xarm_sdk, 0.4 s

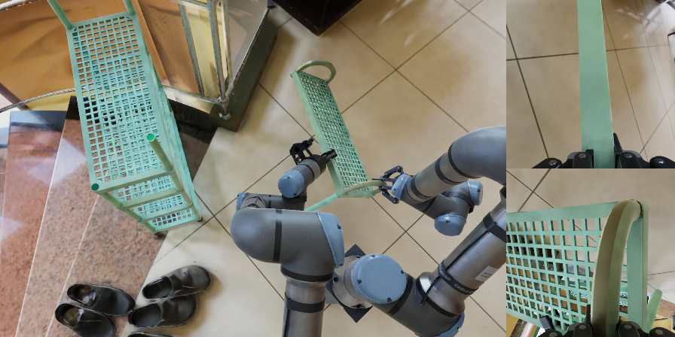R 177 -553 348, 71 37 -60, -63 71 -31, 17. L 363 -506 346, 8 -80 -60, -29 -59 75, 18. Camera 158 38 1580, 26 -22 -94, -65 -76 0
right.set_servo_cartesian([176.6, -553.5, 347.8, -152.8, 47.9, -117.6])
right.set_gripper_position(165)
left.set_servo_cartesian([363.3, -506.4, 346.4, 128.4, -16.0, -6.5])
left.set_gripper_position(173)

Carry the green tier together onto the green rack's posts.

right.set_servo_cartesian([181.4, -554.6, 378.9, -152.8, 46.5, -117.3])
right.set_gripper_position(0)
left.set_servo_cartesian([369.0, -507.5, 379.0, 127.0, -15.7, -6.0])
left.set_gripper_position(0)
